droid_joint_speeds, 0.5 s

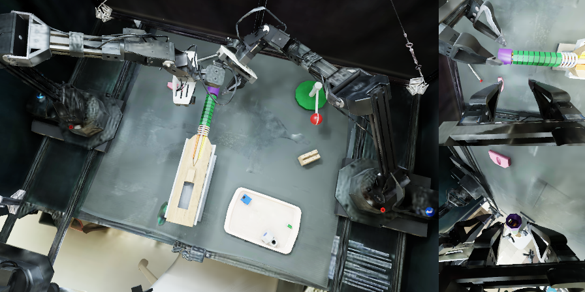R joints -38 45 -27 59 78 21, 183 73 121, -65 53 -55, -2 -74 -68, 50. L joints 22 -3 24 2 57 12, 140 137 142, 9 -18 -98, -99 -14 -6, 60. Camera -204 -40 936, 24 7 -97, 26 -97 0

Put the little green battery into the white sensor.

[-0.01, 0.00, 0.00, 0.00, 0.01, 0.00, 0.17, 0.00, 0.00, 0.00, 0.00, 0.00, 0.00, 0.03]
